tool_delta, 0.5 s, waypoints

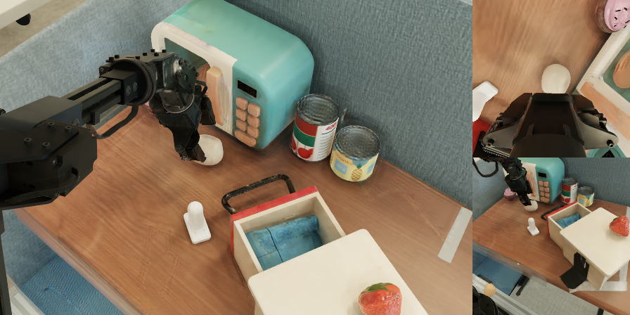R -49 532 461, 21 96 19, 21 -23 95, 47. Camera 600, 0 78 62, 100 0 0

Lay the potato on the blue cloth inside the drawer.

R508507508499499498501
